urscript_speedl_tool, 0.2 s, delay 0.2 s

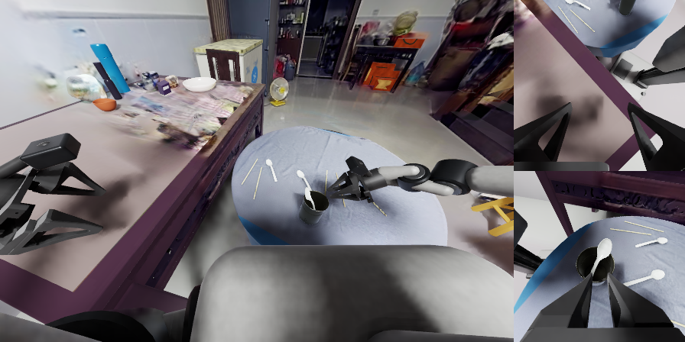R 243 393 291, -79 61 5, 3 -4 100, 24. L -299 246 146, 42 86 27, 54 0 -84, 89. Base. Camera 531, 0 71 70, 100 0 0

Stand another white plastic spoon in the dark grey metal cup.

speedl(in_tool([-0.035, 0.069, 0.016, 0.65, -0.50, -0.92]), a=5) # right
rq_move(183) # right
speedl(in_tool([0.000, 0.000, 0.000, 0.00, 0.00, 0.00]), a=5) # left
rq_move(2) # left
set_base([0.000, 0.000, 0.00])
